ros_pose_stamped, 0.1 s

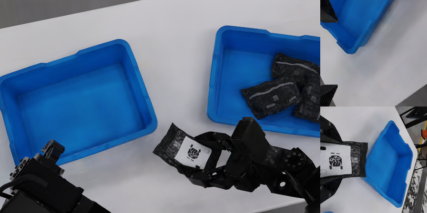R 415 -66 123, 44 65 -62, 74 -65 -16, 62. L 436 254 162, 28 31 -91, -72 70 1, 104. Camera 233 41 1067, 30 -7 -95, -22 -97 0
right_pose: {position: {x: 0.4146, y: -0.0663, z: 0.1227}, orientation: {x: -0.835, y: -0.339, z: -0.359, w: 0.242}}
right_gripper: {position: 0.0620}
left_pose: {position: {x: 0.4360, y: 0.2541, z: 0.1623}, orientation: {x: -0.378, y: 0.901, z: 0.089, w: 0.193}}
left_gripper: {position: 0.1036}

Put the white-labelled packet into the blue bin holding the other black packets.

right_pose: {position: {x: 0.4157, y: -0.0664, z: 0.1245}, orientation: {x: -0.834, y: -0.339, z: -0.362, w: 0.242}}
right_gripper: {position: 0.0209}
left_pose: {position: {x: 0.4359, y: 0.2541, z: 0.1622}, orientation: {x: -0.378, y: 0.901, z: 0.090, w: 0.193}}
left_gripper: {position: 0.1042}
